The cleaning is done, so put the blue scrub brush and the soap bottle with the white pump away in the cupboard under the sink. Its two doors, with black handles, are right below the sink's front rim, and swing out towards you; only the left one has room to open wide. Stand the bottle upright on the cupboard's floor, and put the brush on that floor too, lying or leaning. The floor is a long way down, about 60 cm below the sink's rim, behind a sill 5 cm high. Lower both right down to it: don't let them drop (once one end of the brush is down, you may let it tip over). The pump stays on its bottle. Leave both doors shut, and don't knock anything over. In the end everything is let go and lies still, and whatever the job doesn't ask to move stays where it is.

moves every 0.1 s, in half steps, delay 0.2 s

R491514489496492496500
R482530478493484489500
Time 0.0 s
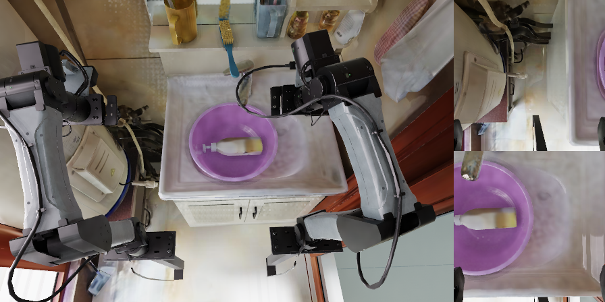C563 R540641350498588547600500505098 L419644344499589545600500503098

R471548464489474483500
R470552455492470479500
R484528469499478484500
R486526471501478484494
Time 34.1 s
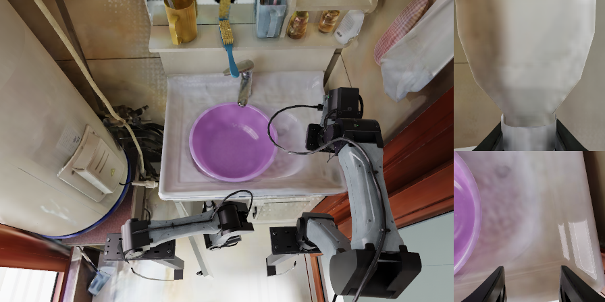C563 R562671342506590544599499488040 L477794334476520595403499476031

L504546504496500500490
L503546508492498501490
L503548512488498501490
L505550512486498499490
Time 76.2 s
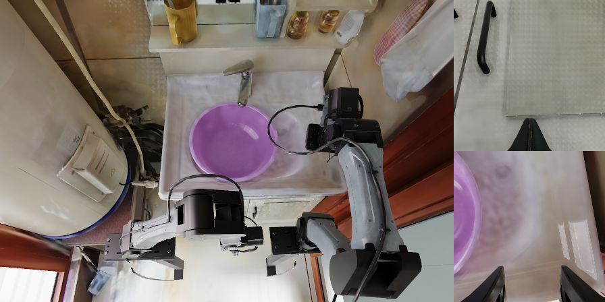C563 R562671342506590544599499488040 L500756310495579561400496497000

hold
hold
hold
hold
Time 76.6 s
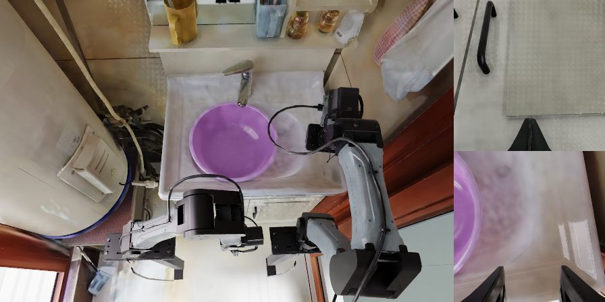C563 R562671342506590544599499488040 L500756310495579561400496497000

hold
hold
hold
hold
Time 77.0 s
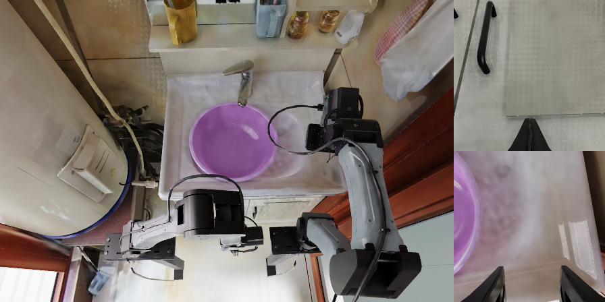C563 R562671342506590544599499488040 L500756310495579561400496497000

hold
hold
hold
hold
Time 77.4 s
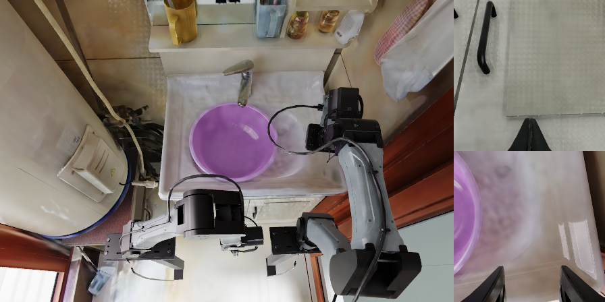C563 R562671342506590544599499488040 L500756310495579561400496497000

done
